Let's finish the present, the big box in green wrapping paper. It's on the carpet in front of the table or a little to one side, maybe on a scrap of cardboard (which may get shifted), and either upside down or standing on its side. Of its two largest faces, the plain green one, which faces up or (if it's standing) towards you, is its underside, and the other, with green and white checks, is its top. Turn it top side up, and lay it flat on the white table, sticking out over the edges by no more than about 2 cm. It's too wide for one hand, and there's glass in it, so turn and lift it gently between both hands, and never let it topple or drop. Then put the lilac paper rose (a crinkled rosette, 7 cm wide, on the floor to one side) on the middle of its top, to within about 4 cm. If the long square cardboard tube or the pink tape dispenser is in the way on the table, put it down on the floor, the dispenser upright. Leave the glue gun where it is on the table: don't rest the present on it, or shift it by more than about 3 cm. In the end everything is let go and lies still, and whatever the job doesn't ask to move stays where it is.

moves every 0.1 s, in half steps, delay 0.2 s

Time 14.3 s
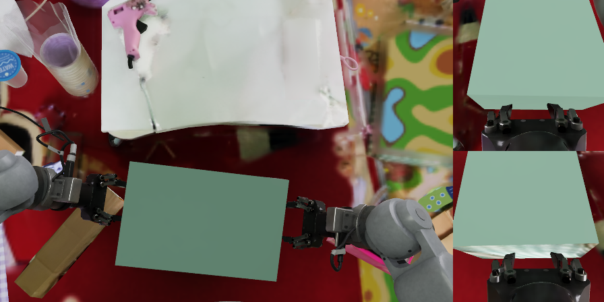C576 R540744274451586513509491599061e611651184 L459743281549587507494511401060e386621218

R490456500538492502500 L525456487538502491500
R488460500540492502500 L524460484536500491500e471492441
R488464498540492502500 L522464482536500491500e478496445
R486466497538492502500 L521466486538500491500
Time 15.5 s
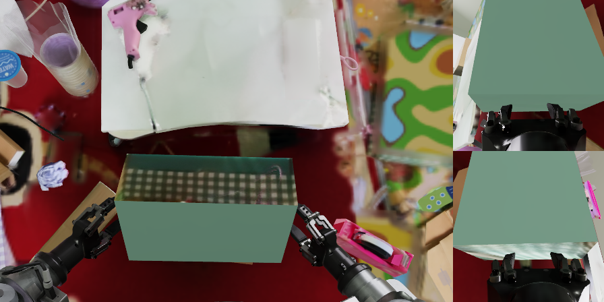C576 R542728279447548571499417555061e617644158 L460729279554546571501583445060e375621194

R482510500536492503500e456540507 L513508496537502497500e540564485
R482514500536492503500e450544517 L513512496537502499500e548570485
R481522502536494503500 L512518500539500500500
R481526502536494503500 L514522503539500500500
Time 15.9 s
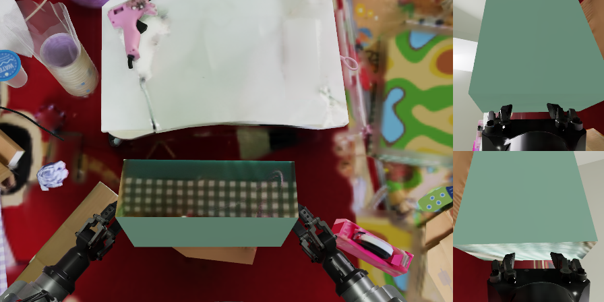C576 R542729282444525579497404529061e610650159 L461730279554524581502596471060e382632192

R480534498524496503500 L512528500526502501500
R478536496512496502500 L510528500516502501500
R476526495504496503500 L508520500508502500500
R479524494 L513522496
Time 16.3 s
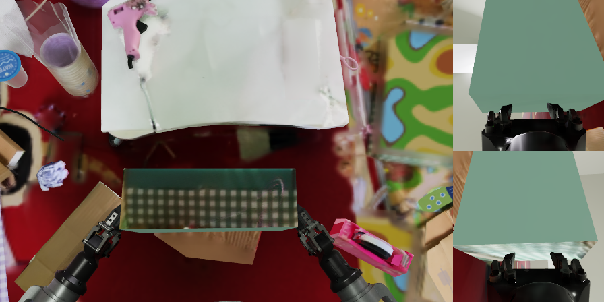C576 R542733284443506582498400506061e601658167 L461734280553505585502600493060e394645192

R476514489 L512516492
R476506489 L512510490
R476502489 L515506489
R477502491 L515506489
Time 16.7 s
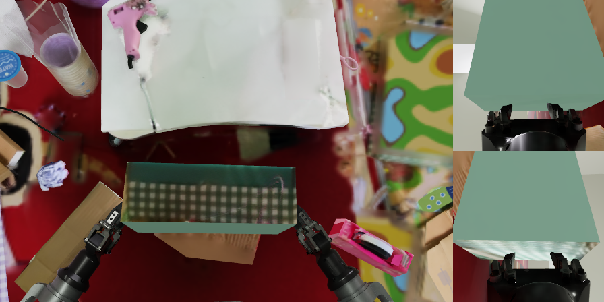C576 R542736284443505582499400505061e598660170 L461736282552502585502600496060e398649192

R477502491 L515506489
R477502491 L515504489
R477502491 L515504489
R477502491 L515504489
R477502491 L515504489
R477502491 L515504489
R478502489 L515504489
R478502489 L515504489
R477502491 L515504489
R492502490 L500504488
R506502491 L486504489
R518504493484496499500 L475506491484504501500
R531504500470498498500 L466508495469502502500
R522492502460500496500 L477496502459500502500
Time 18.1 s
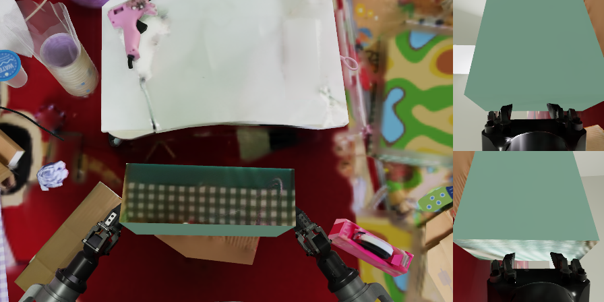C576 R543737283442507581499400508061e599659169 L460737280553504585503600493060e396647192

R511490506454502495500 L499492504451500500500
R499480506453500499500 L512484502450500496500
R501480506451498498500 L510484502449500498500
R501482504452498497500 L507486505451500500500
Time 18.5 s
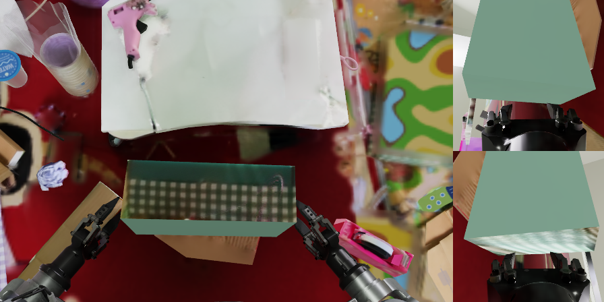C576 R546740283443535575498409541061e609652163 L455740280552534578501592460060e383634192

R503486507452500495500 L504484509451500498500e473456503
R502488509452500495500 L502488509451500498500e482468507
R504486511452498497500 L496488511451500500500
R506490509452498497500 L495488513451500502500
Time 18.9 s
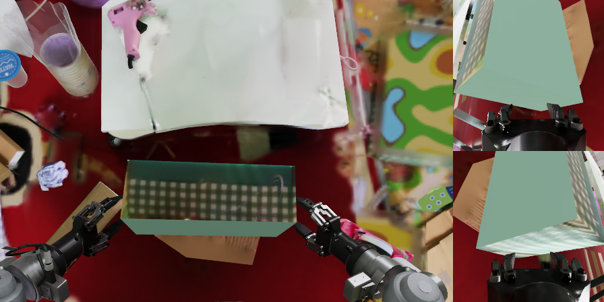C576 R546740282445562555497432574061e615648166 L457740278552561559502568427060e377623194

R506494509450500494500 L493492513451500502500
R505498505450500494500 L493494513453500503500
R503498505450500496500 L487498514450500504500
R504504503448500496500 L485500513450498504500
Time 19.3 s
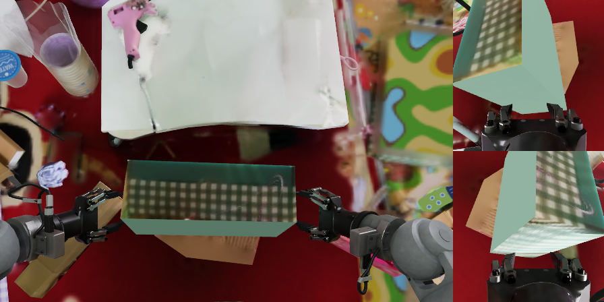C576 R546738282446580527495465594061e615648180 L458738278553579530501535406060e377621201

R503504505448500496500 L484500519450498504500e546526564
R495504503448500496500 L487502514448498504500e561532571
R491506502446500495500 L492500519450496504500
R480506500466500497500 L498502518469498504500
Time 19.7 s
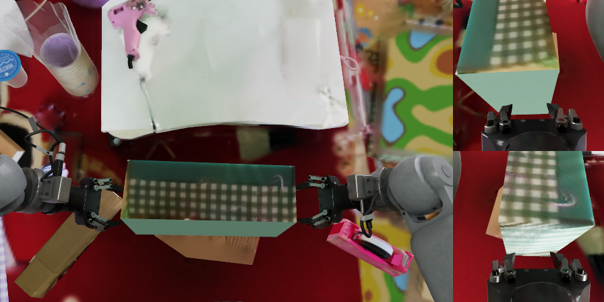C576 R546738282449586494494503600061e609650201 L459738277552585496499496400060e386624214

R472508498484502499500e489484547 L507506516487496504500
R475506491492500498500e507480526 L511506504
R477504491 L522500504
R480502490 L520498504
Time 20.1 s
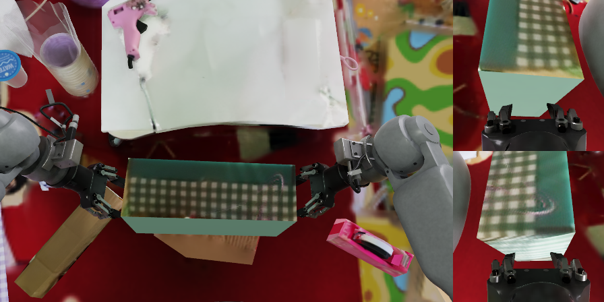C576 R543738283450583477495524597061e602648216 L461738279550584480501476403060e396628224

R479500492 L518496504
R481500492 L518496504
R481500492 L518496504
R481500492 L518496504
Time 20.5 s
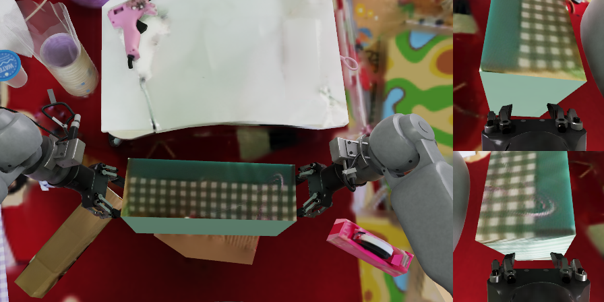C576 R542739283451584477495524597061e603646218 L461738280550584479502475403060e396628225

R481500492 L518496504
R481500492 L518496504
R481500492 L518496504
R481500492 L518496504
R481500492 L518496504
R481500492 L518496504
R481500492 L518496504
R481498492 L518496504
R497500493 L501496504
R512500492 L487496504
R516500493491500502500 L482496509495502497500
R519502496485502501500e504476533 L479498512486502499500
R507502504484504501500e495474544 L486504520485502503500
R509510498482504496500 L492506519485500503500
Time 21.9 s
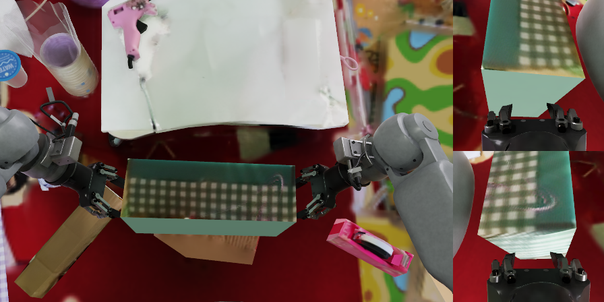C576 R543738282449582473494528596061e602646219 L460737280551582476498472404060e398628227

R493508495490502498500 L500504512491500502500
R480504498 L506502509
R478500500e504486513 L510500502
R474498499e505482517 L518500502e502488511
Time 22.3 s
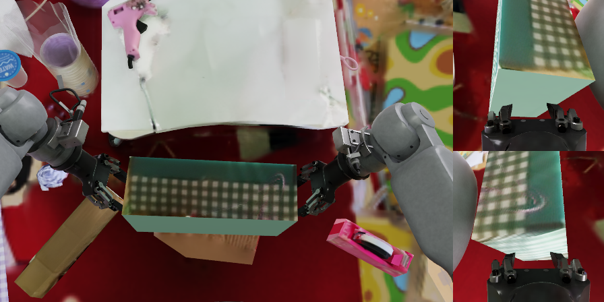C576 R543739283449580467497536593061e600643226 L461738282550580468497465406060e407630234

R480500496 L518498502e502488511
R482498496 L514498501
R482498496 L514498501
R482496496 L516498501
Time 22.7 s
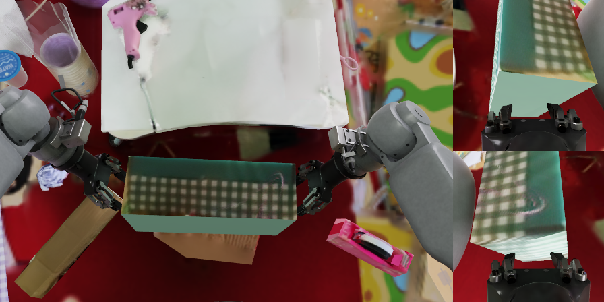C576 R542739283450580468498536593061e602640227 L461738282549581468498465407060e407628235

R482496496 L516498501
R482496496 L514496501
R482498496 L514496501
R482498496 L516498501
R482496496 L514498501
R482496496 L514496501
R482498496 L516496501
R482498496 L514496501
R482496496 L514496501
R483488495 L516488499
R484480491 L519480496
R489458484 L523458486
R492438480e549468487 L526438483
R498416477507498504500e577452472 L533414480509500496500
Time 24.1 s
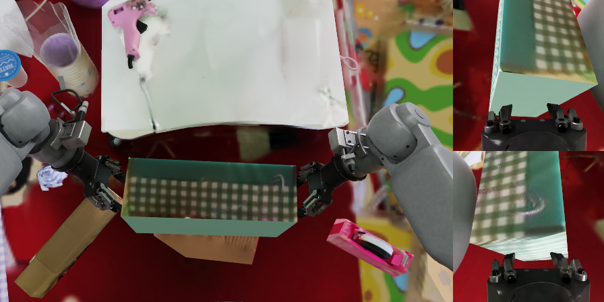C576 R543738281451581467498536593061e604639226 L461737281548582468499464407060e404627233

R508406471514496501500 L542398476516500493500
R510402469526494503500 L547394471526502493500
R509406475536494503500 L546400474536504495500e420446431
R508408479540494504500 L546406473540504496500
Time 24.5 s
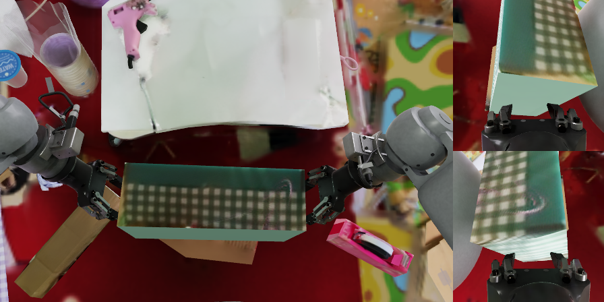C576 R545723277451583473498529596061e618631218 L463723276548584476502472404060e390619225

R507410483540494504500e570430426 L544410474539504498500
R509412487538492504500e561426431 L545412478537504497500
R510416490538492504500 L546414483537504497500
R509418496538494505500 L545416491539502498500
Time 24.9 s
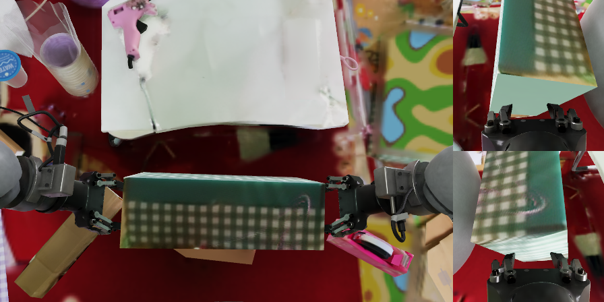C576 R549707276451587497496502600061e633619202 L468707273547588500503499400060e376609211

R512418500538494504500 L545416497539502498500
R511426518538494504500 L546424513539504498500
R509434535538492504500 L543432529539504500500
R505450548538494504500 L538448546537502499500
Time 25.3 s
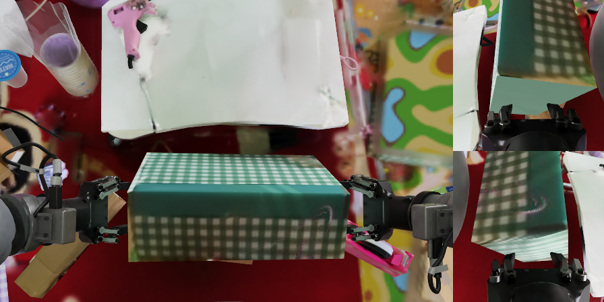C576 R554692278450584520495474596061e642604190 L473692275545585526503527404060e371604202

R501462557538494504500 L534460556537502499500
R496476560536494503500 L530474565539502500500
R495484564536496505500 L529482567539502500500
R491494566536496505500 L525492568536502501500e518542510
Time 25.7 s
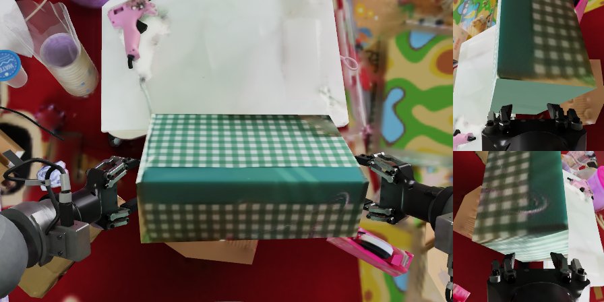C576 R558683291449575542492447585061e644597186 L477684286543576549503553415060e371605201

R487500567538496505500 L521498569536502501500e520548510
R484502568537496507500 L518500573537502499500
R483506566535494507500e478576508 L516502575537502499500
R482508568536496505500e472586509 L516506575539500500500
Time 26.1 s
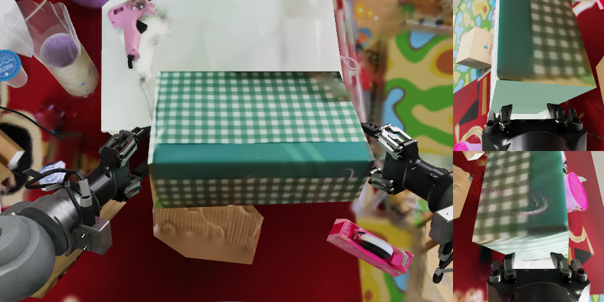C576 R561682307449560561492425566061e642603187 L480683302542560569502575434060e375613204

R484504572537498507500 L518506575539500500500
R483504576535496507500 L517508581536502501500
R484510580536496505500 L518508585536502501500
R482514590525496505500 L516512595526502501500e555558529
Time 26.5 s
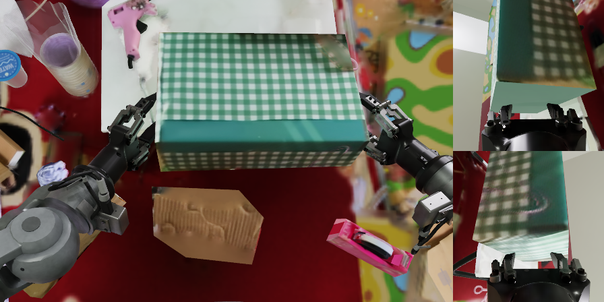C576 R562684323447540575492410543061e637617191 L481685319540539583501591458060e381622208

R483522595513496505500 L517520599516502499500e560552534
R480528588507496505500 L514524595509500498500
R481546576503496505500e430558566 L512540584
R478554549e439548549 L509544557
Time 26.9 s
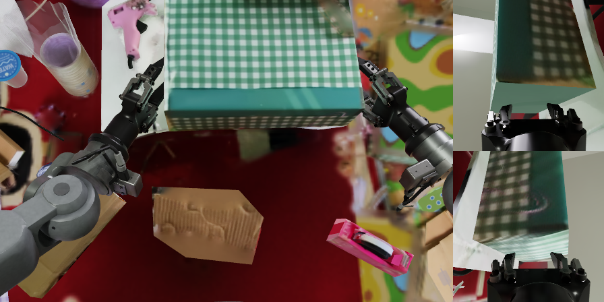C576 R563687343447527580493404528060e627631201 L482689338540525588500596473060e391632214

R476550530 L509540535
R477538512 L511530515
R479526504 L513520507
R480518500 L514514503
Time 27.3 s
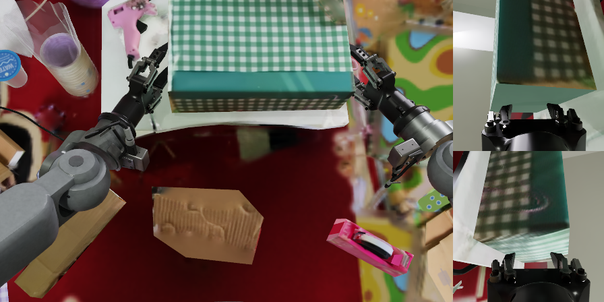C576 R563697353446526580493404527060e616639210 L482699349539525589500596473060e400637220

R480516500 L516512501
R478508498 L515506499
R477504493 L513506494
R477504491 L514504493
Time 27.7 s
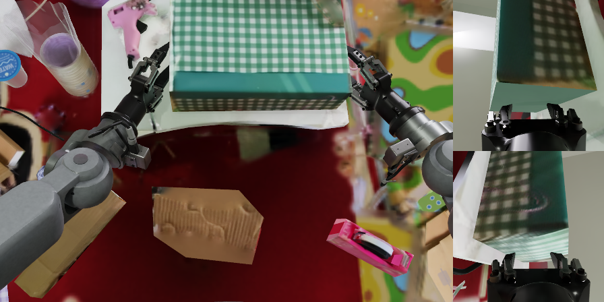C576 R564700354446525581494404526060e614641212 L482702350539524589501597474060e403638221

R477504493 L514504493
R477504493 L514504493
R477504491 L514504493
R477504491 L514504493
R477504491 L514504493
R477504491 L514504493
R477504491 L514504493
R477504491 L514504493
R477504491 L514504493
R477504491 L514504493
R489504494 L502504492
R499506494 L491506492
R511504494 L479504494
R523504496 L466502495
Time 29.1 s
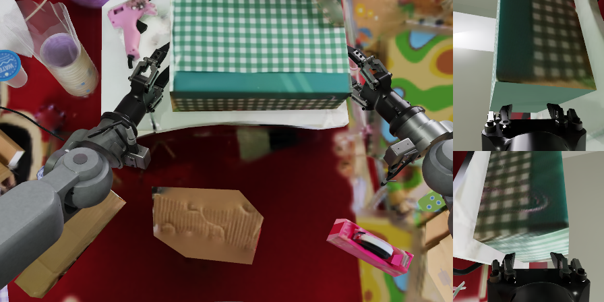C576 R564701354446525580494404526060e613641213 L482702350540524589501597474060e402638221

R528494481 L453486462
R531486467 L443470429
R538472442 L438466420498486491500
R545460425 L437462426494474480500
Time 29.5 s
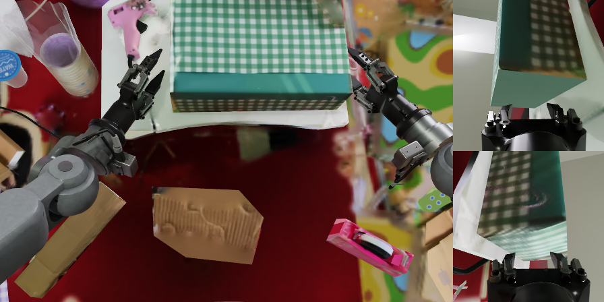C576 R567700351444525579495404527060e616639210 L477701344541524588501596473060e397636216

R563450411 L447474438491468474500
R572440402 L450478455491462472500e486518436
R579438400 L453482462491462472500e498526440
R581438400 L448486463489462471500
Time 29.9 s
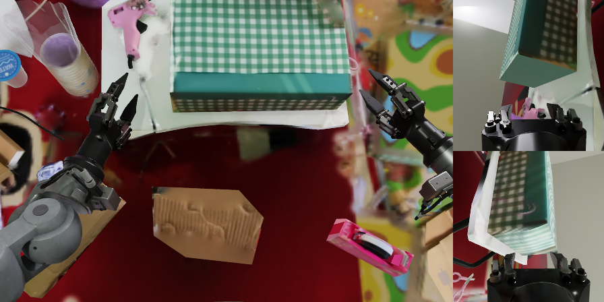C576 R576692335444525579495404527060e628630196 L465695330526524593521593470060e387634203

R576444407 L446492465489460473507
R568448416 L448496463491460474507
R538470453 L451506462491462472508
R513492486 L448514463489462471505
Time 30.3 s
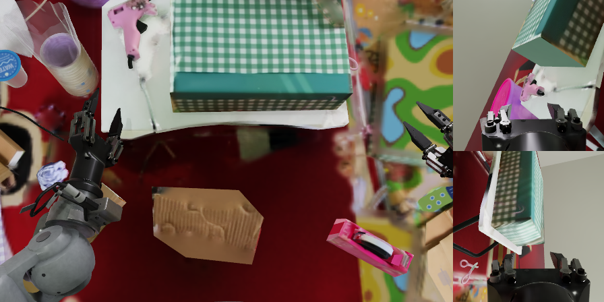C576 R591681315444524580496404526060e640611183 L455694322504529596548583473063e388640192

L447520467489460473506
L449522469489460473505
L451530468489460471507
L451532470491460474505
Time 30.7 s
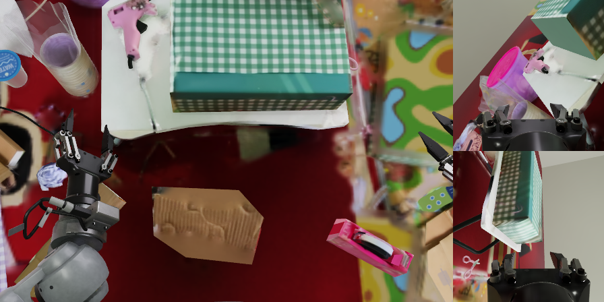C576 R594679312444525579494404526060e643603181 L446698315484538591572568484071e394647183

L453538470489462473506
L453540472489462473500
L453542472489460473507e538524491
L456548473487460473505e535520499
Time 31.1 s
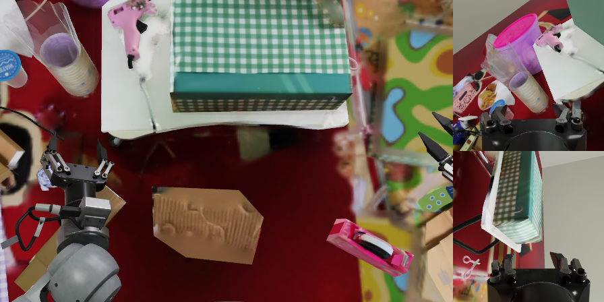C576 R594679312444525579494404526060e643603181 L438705308470550581587550502078e404655175

L456546477489460475507
L457546479489460473505
L458552475487460473507e529514510
L456550475487460475500e517506518
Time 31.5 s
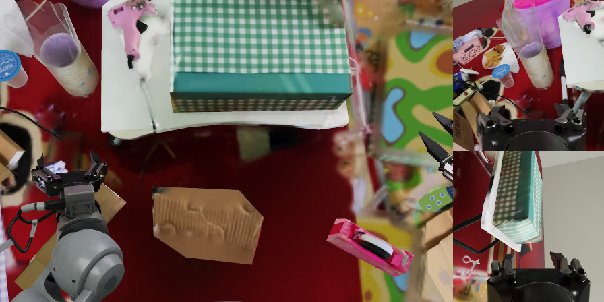C576 R594679312444525579494404526060e643603181 L432714303460564566592531525086e414660174

L456546483489462475506
L459548482489462473500
L455550481489460473500e511504525
L456552483489460473500e500498533
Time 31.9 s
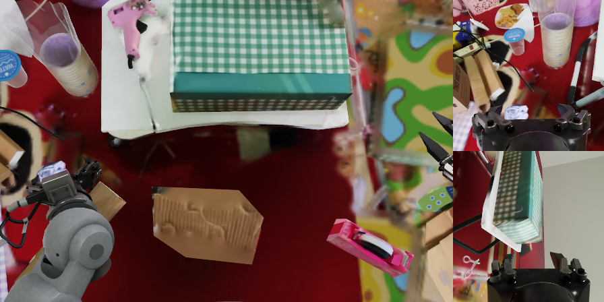C576 R594679312444525579494404526060e643603181 L426725298460578548586515549093e421663176

L451554488488462477500
L453562489487460475500
L452578497491472482500e490494539
L445590507495486493500e470486537
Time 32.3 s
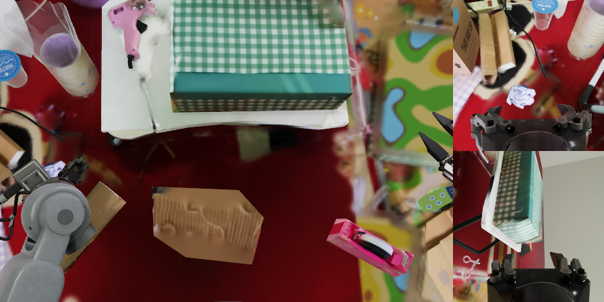C576 R594679312444525579494404526060e643603181 L419736295467589530571502571094e424664181

L458562498494496501500
L481522494
L490500500
L490498500
